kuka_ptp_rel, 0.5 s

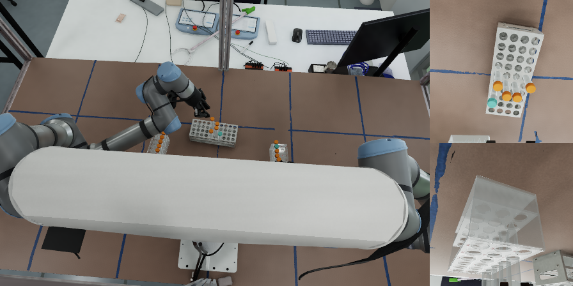R joints 5 -100 108 -16 46 224, 351 -303 114, 74 39 -55, -46 89 1, 15. L joints -47 -134 -98 -104 -132 -165, 511 53 285, 3 -44 -90, 100 5 0, 36. Camera -151 -27 1394, 42 3 -91, 7 -100 0

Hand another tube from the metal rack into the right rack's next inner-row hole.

R: PTP_REL {A1 0.08, A2 0.24, A3 -0.64, A4 0.41, A5 0.08, A6 -0.02}
R: GRIP(0.0)
L: PTP_REL {A1 1.31, A2 4.02, A3 -1.15, A4 -10.58, A5 4.60, A6 -10.80}
L: GRIP(36.0)
